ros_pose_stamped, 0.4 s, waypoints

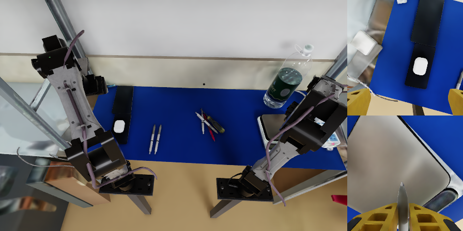R 257 -438 89, 2 -2 -100, -72 -70 0, 8. L 241 353 278, 40 10 -91, 26 -97 0, 76. Camera -198 32 828, 54 3 -84, 5 -100 -1
right_pose: {position: {x: 0.2572, y: -0.4385, z: 0.0889}, orientation: {x: 0.921, y: -0.389, z: 0.013, w: 0.003}}
right_gripper: {position: 0.0085}
left_pose: {position: {x: 0.2412, y: 0.3533, z: 0.2781}, orientation: {x: -0.970, y: -0.126, z: -0.207, w: 0.025}}
left_gripper: {position: 0.0756}

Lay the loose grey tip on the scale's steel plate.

right_pose: {position: {x: 0.2553, y: -0.4425, z: 0.0599}, orientation: {x: 0.932, y: -0.362, z: -0.001, w: 0.000}}
right_gripper: {position: 0.0028}
left_pose: {position: {x: 0.2412, y: 0.3533, z: 0.2782}, orientation: {x: -0.970, y: -0.126, z: -0.207, w: 0.025}}
left_gripper: {position: 0.0769}
